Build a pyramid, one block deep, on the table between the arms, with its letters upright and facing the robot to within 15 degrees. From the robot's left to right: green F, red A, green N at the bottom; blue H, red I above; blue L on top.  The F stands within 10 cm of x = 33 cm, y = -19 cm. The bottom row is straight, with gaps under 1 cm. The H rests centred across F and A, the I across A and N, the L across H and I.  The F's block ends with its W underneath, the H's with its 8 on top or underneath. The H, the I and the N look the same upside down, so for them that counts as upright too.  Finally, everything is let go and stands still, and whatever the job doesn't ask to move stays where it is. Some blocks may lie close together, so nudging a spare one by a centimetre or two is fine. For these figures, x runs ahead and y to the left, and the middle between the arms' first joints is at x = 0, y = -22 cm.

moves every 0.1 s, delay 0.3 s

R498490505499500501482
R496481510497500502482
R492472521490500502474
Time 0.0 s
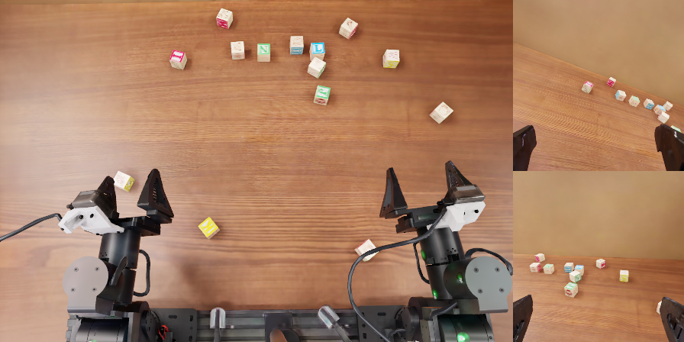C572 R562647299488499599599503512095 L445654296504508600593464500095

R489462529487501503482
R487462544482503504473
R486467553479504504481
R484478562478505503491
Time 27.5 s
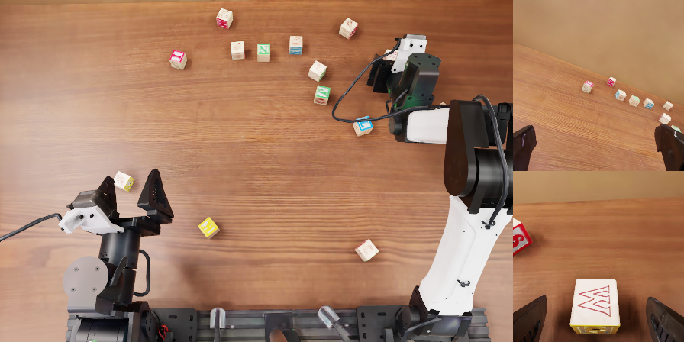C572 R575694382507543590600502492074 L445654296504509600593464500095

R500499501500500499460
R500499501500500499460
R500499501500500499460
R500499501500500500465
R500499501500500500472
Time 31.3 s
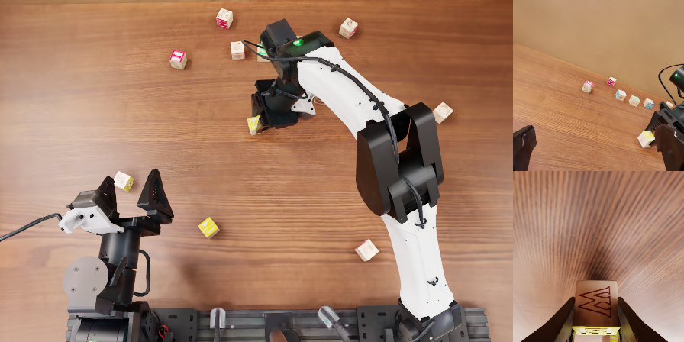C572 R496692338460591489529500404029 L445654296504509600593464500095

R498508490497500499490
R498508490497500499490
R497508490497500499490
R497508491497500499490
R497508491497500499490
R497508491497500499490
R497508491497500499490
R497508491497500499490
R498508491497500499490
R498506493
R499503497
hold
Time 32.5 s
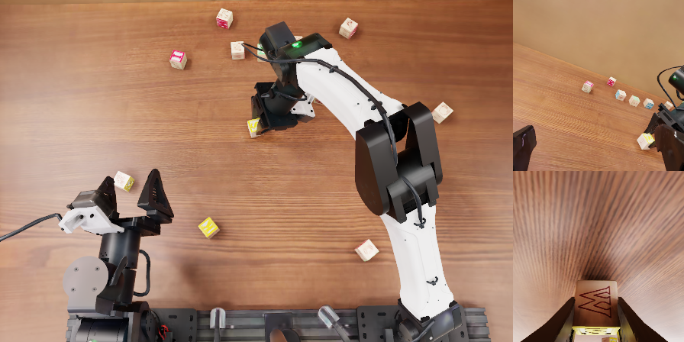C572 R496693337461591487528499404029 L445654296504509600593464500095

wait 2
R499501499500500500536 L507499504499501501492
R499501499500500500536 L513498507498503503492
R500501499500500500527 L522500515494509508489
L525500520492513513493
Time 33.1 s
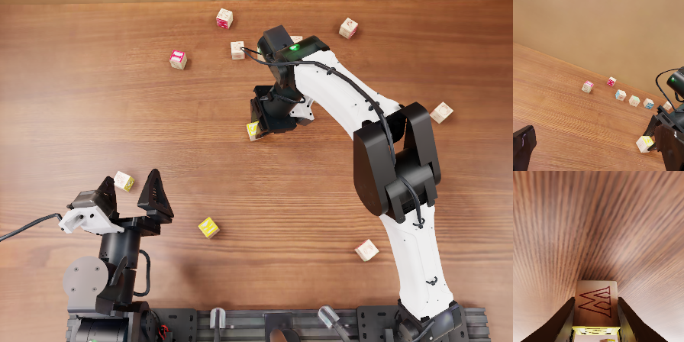C572 R495694336461591486528497404033 L445653297504508600593464499094

L527501526490519519489
L530503529490526522492
R499475503503500501511 L534507530491533523500
R498450506505500502511 L536508529493538522500
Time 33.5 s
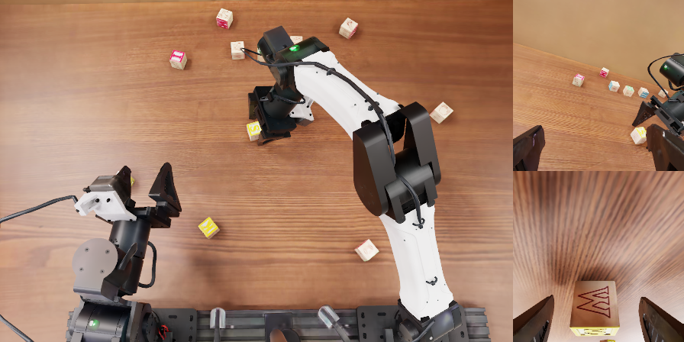C572 R495695336461591486528497404063 L452655301513516598595470492080

R512433511507499501505 L539510527496543519500
R524420519512498500500 L540511526499546516500
R549427520514494498500 L541513525502548511500
R571437523516492495500 L541512525505549508500
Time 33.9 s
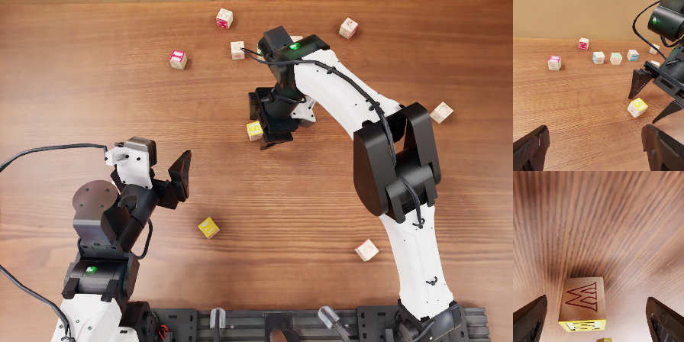C572 R496692334463591482528493404074 L459660311535537586594487468075

R586451522516489493500 L542515524508548503500
R589460518516487491500 L542517524511548499500
R588464515516484490500 L540520520511542495500
R588466512515483489500 L537520518512536492500
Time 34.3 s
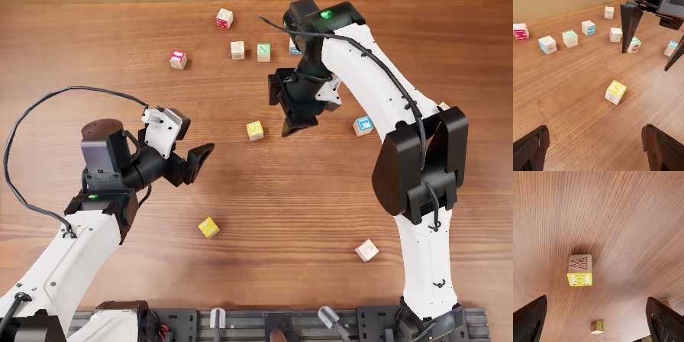C572 R510677335466593483531493405074 L470668321564548561572492431075

R589471511513483488500 L534519511510527492500
R590474512513483488500 L531519505508519493500
R589479513512483488500 L525516502505511495500
R589484513511483488500 L520515502502507496500
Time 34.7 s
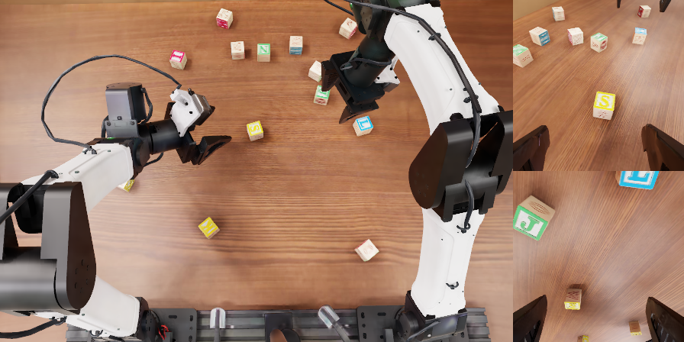C572 R537672339475596487539498408074 L479677330583543535541495409075

R589488511510483488500 L513510501500504497500
R589494510509482487500 L508507499498503497500
R584501509507483488500 L505504499498502497500
R579507508505484488500 L505504499497502497500
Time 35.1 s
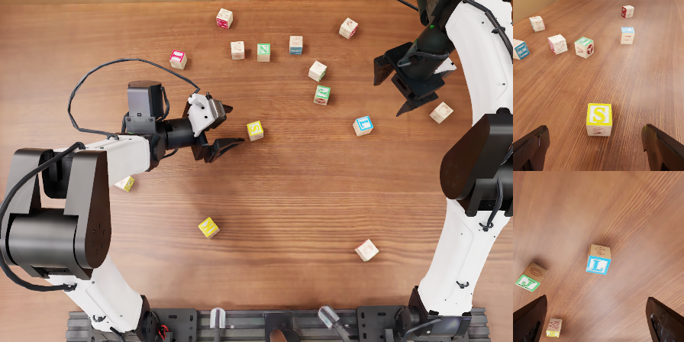C572 R564670342485598492549500413074 L486683332588538529531501405075

R561515508504486490500 L505505498497503497500
R546519506504488491500 L505505498497503498500
R528519502502491494500 L505505498497503498500
R515521495499494496500 L505504498498502498500
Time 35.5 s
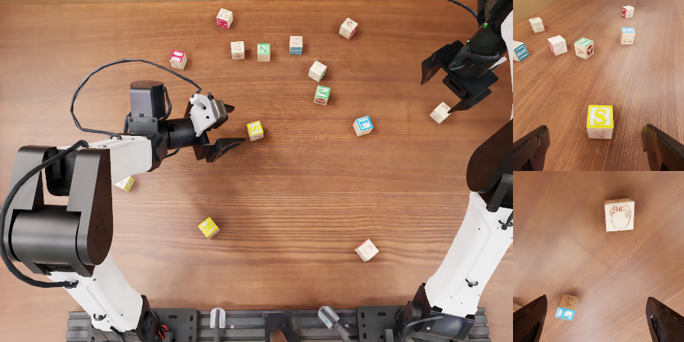C572 R589673344494600496558501419074 L487683332588538529531502405075

R510512495499496497500 L505504498498502498500
R509503495499498497500 L505504498498502498500
R509496498500498497500 L505505498498502498500
R509495499500498496500 L505505498497502498500
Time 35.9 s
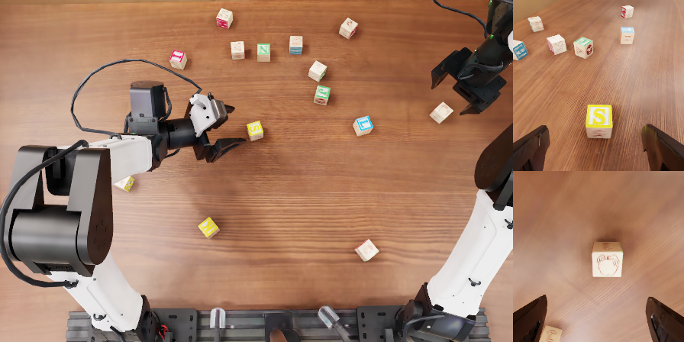C572 R596681346497600499564501423074 L487683332588538529531501405075

R509495499500499496500 L505505498497502498500
R510495499501499497500 L505505498497502498500
R510495499501499497500 L505505498497502498500
R509495499501499497500 L505505498497503498500
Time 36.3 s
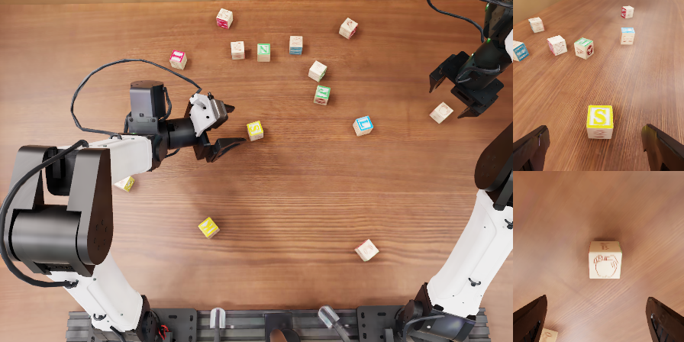C572 R596682345497600498565500424074 L487683332588538529531502405075

R509495499500499497500 L505505498497502498500
R509495499500499497500 L504503498498502498500
R509495499500499497500 L503502498498502498500
R509495500501499497500 L503502498498502498500
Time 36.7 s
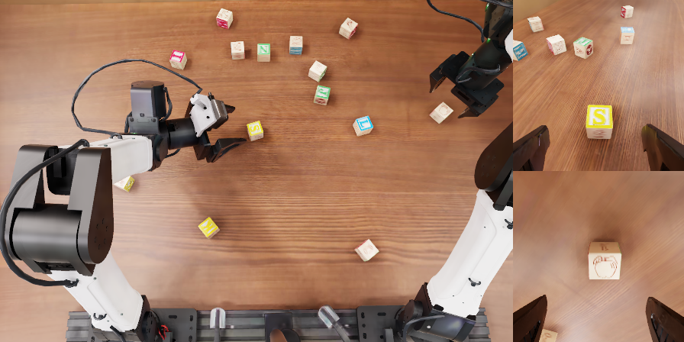C572 R596682346498600498565500424074 L487683332588538529530501405075

R509495500501499497500 L503502498498502498500
R508495500 L503502499498502498500
R507495499 L503502499499502498500
R507495499 L503502499
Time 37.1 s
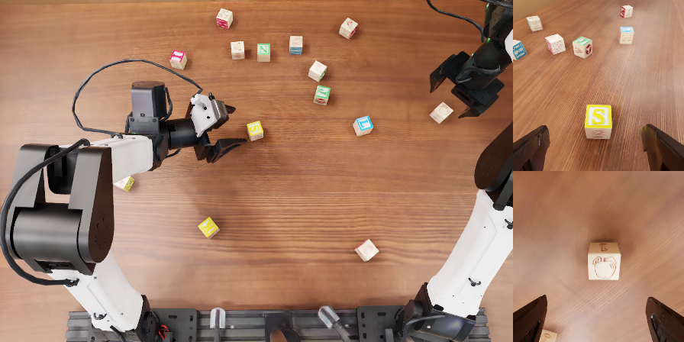C572 R596682346498600498565500424074 L487683332588538528530501405075

R507495499 L503502499
R507495499 L502502499
R507495499 L502502499
R506495500 L502502499
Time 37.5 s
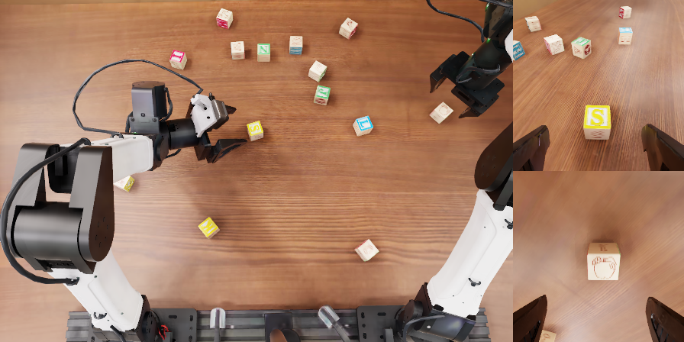C572 R596682345498600498565500424074 L487683332589537528530500405075

R505495500 L502502499
R503496501 L502502499
R501495501 L502502500
R501495501
R501496501
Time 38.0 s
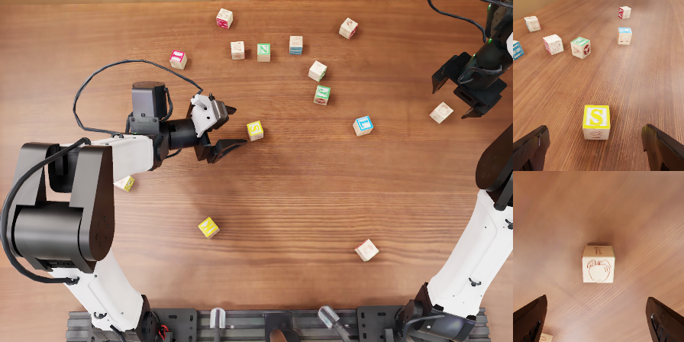C572 R597682345500600498565499424074 L487684332589537527529500404074

R501495501 L501498501
R501496501 L501498501
R504507503 L507507504
R507518505 L513516507
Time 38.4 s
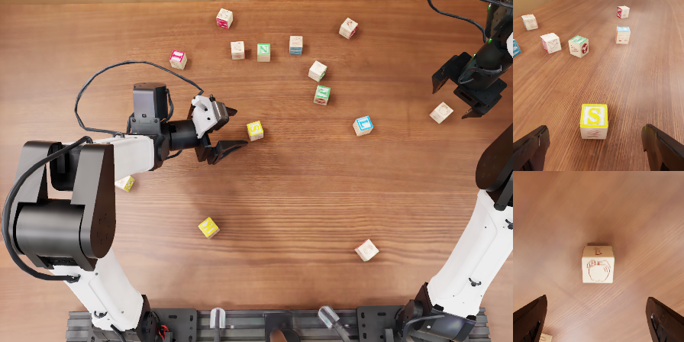C572 R598682345500600498565498424074 L488684331589537526529499404074

R506528503 L518525506
R503536498497501501500 L518530506496498501500
R500537495496501501500 L514526507496496501500
R499533494496501501500 L510522508496496502500
R499521495 L503514506497496502500
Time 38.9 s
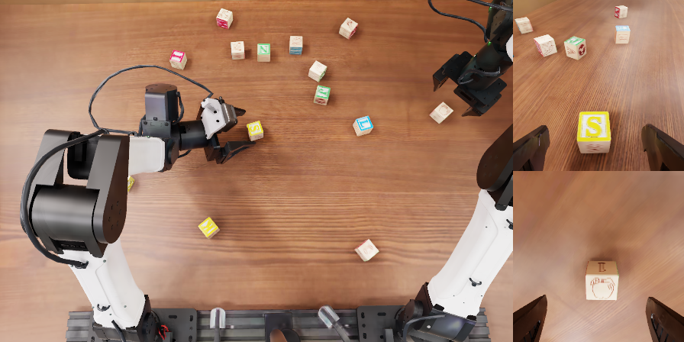C572 R599685348501600502565501424074 L493689333590535525526501404074

R499512496 L500507506499496502500
R500508498 L498503505500497502500
R500508498 L498503504499497502500
R500508498 L498503503499497502500
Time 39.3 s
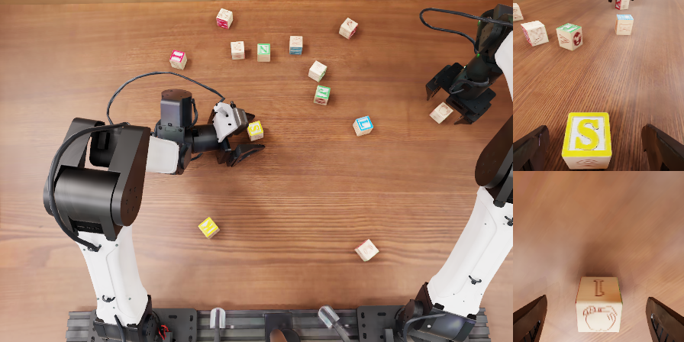C572 R599693347501600500565500424074 L497695334590535525527499404074

R500508498 L498503503499497502500
R500508498 L498503503
R500508498 L498503503
R500507498 L498503502
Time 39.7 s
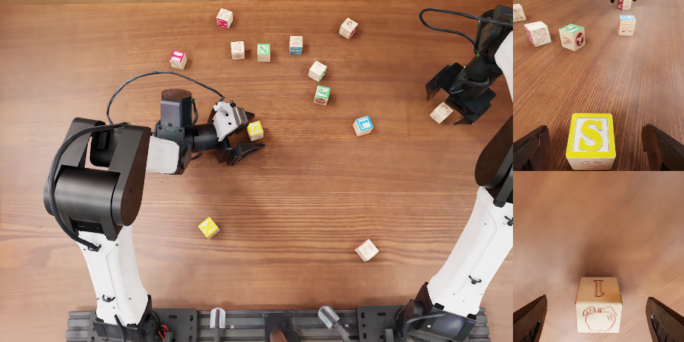C572 R599693347501600500565500424074 L497695334590535526528499404074

R500504498 L498502502
R500502499 L499501501
hold
hold
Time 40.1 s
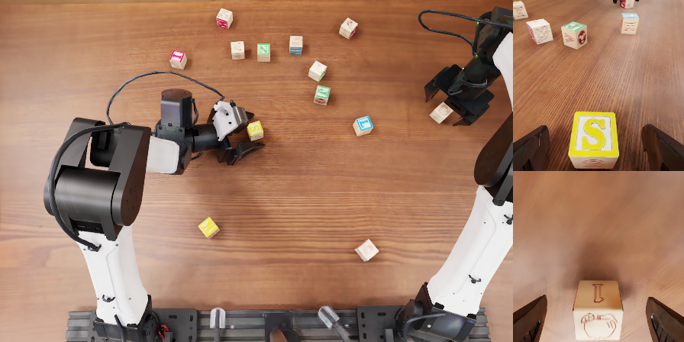C572 R599695347500600499565499424074 L496695335589536527529499404074

R500501499500500500460 L499501500500500500460
R500501499500500500460 L499501500500500500460
R500500499500500500460 L499501500500500500460
R500499500500501500465 L499500500500500500464
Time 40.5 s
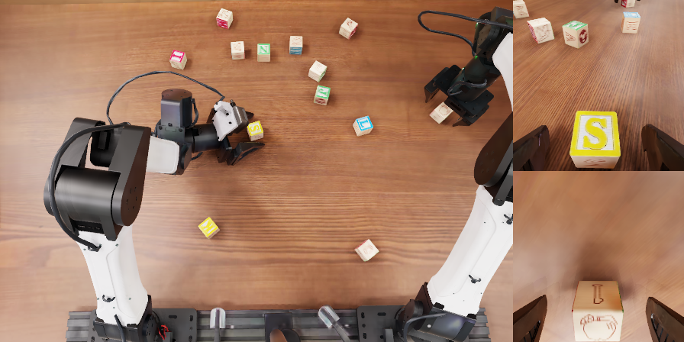C572 R599695347500600499565499424063 L496696335589537527529499404064

R500499500500501500471 L499501500500500500471
R500499500500501500471 L499501500500500500472
R500499500500500500471 L499501500500500500472
R501475503503500499490 L499480500501500500490
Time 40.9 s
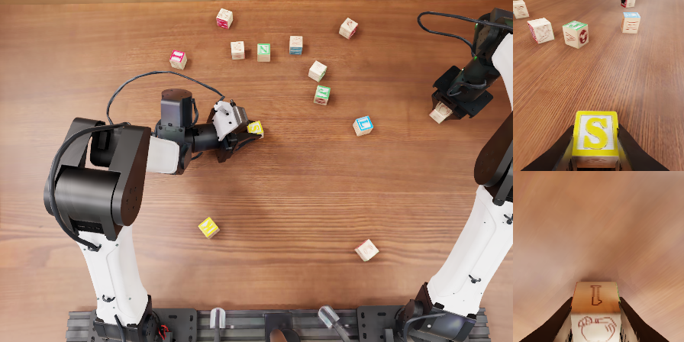C572 R599695346500600498565499424030 L496695335589537527529499404029

R502451506506500499490 L500459501502500500490
R489439499505505499490 L501448500494497502490
R478431496507509498490 L502441503489494503490
R463441485508518498490 L504454502479489506490
R449456479510523498490 L504470500472485509490
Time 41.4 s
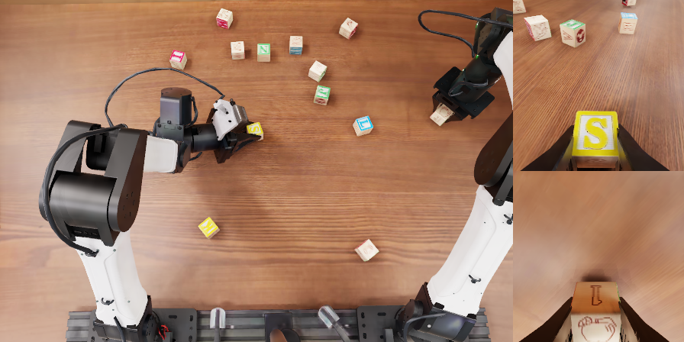C572 R599693344499600495565497424030 L496693333589539525530493405029

R442480470507527499490 L502485496466482513490
R444496466505529501490 L500490495465480516490
R458509473503525501490 L497498493465478520490
R470515481503520501490 L496505490465478523490
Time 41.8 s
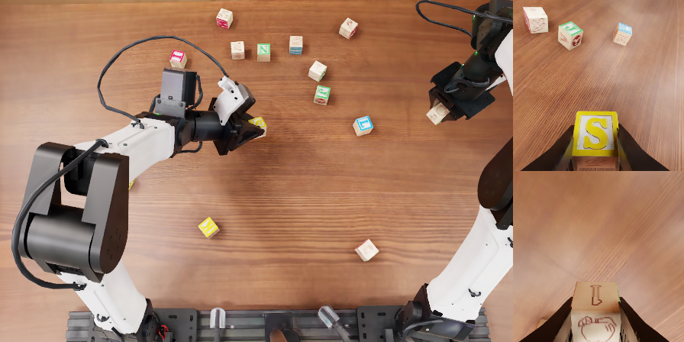C572 R588680338501600499552498415030 L497683330583554517539467414029

R483521491502514501490 L493507487466477526490
R489525493499508501490 L491509485467476528490
R492518498500504501490 L488509482469476532490
R493517499 L487506481472477535490
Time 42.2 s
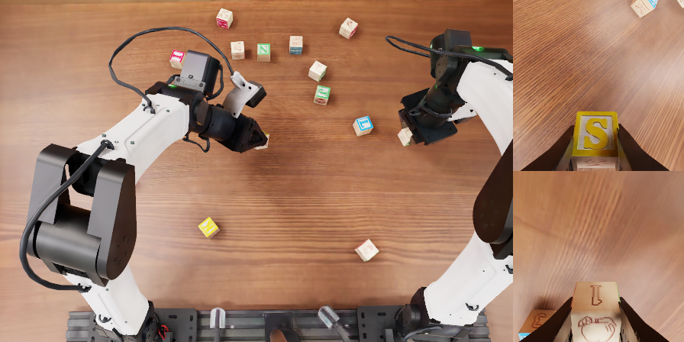C572 R576688329501600498533498405030 L498682323566575501563446444029

R494506501501500501535 L485506479475478538490
R495495504503499501535 L482507478478479541490
R495492504503499501527 L481514482484482538490
R495492503 L482520486489485535490
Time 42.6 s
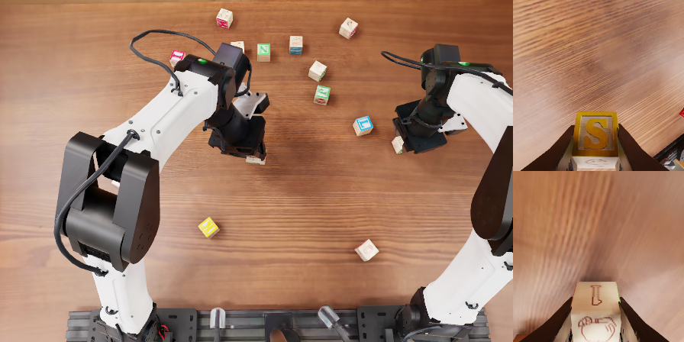C572 R576695328501600499527498404033 L496683313539590479588457478029

R495492503 L485526493495489525490
R495492503 L488529498499493515490
R495479504503499501510 L490525501501496508490
R496466505503499501510 L490523497499498506490
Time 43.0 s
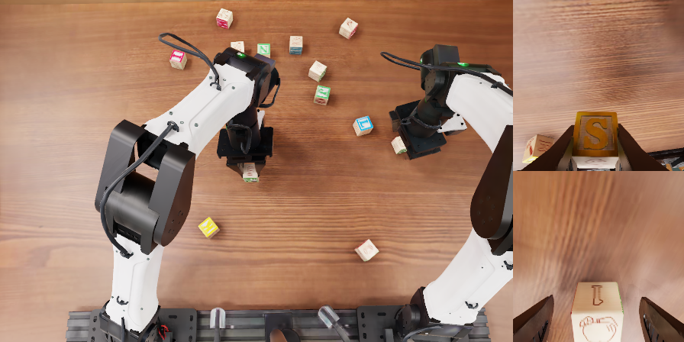C572 R576695328501600499527499404064 L493687306509592463599489498029

R497459506501499507505 L490517494498499505490
R499456512501499513500 L491511494498499505490
R498464513499499525500 L492506494498499504490
R500475512496500534500 L492505495498499504490
